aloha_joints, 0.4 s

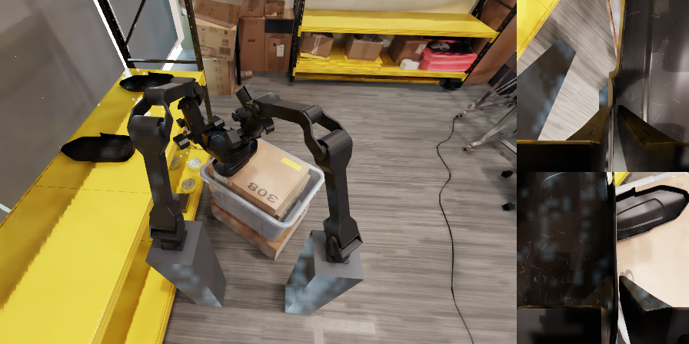R joints 39 118 94 -40 -5 2, 378 69 169, 28 33 -90, 63 -77 -9, 3. L joints -1 113 88 -71 10 -44, 343 214 156, -11 -17 -98, 70 -71 5, 7. Camera -254 -20 799, 61 3 -79, 7 -100 1
[-0.014, 1.971, 1.532, -1.239, 0.173, -0.776, 0.08, 0.673, 2.053, 1.634, -0.703, -0.088, 0.028, 0.04]

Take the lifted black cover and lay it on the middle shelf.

[-0.012, 1.971, 1.532, -1.238, 0.171, -0.776, 0.00, 0.672, 2.053, 1.634, -0.702, -0.087, 0.028, 0.50]
